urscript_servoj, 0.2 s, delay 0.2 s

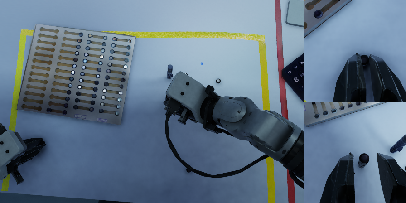R joints -50 -50 56 -12 55 35 9, 284 -20 62, 32 65 -69, 89 -45 -1, 24. L joints 19 71 -8 15 -36 -18 -46, 182 266 10, 46 -57 -68, -78 -63 1, 9. Camera 155 -1 689, 19 3 -98, 3 -100 -3
servoj([-0.8718, -0.8701, 0.9820, -0.2018, 0.9535, 0.6069, 0.1587]) # right
rq_move(177) # right
servoj([0.3237, 1.2308, -0.1440, 0.2690, -0.6299, -0.3081, -0.7989]) # left
rq_move(227) # left

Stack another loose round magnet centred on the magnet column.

servoj([-0.8593, -0.8999, 0.9772, -0.2237, 0.9581, 0.5996, 0.1639]) # right
rq_move(175) # right
servoj([0.4165, 1.3027, -0.0826, 0.1614, -0.6876, -0.2670, -0.7665]) # left
rq_move(255) # left
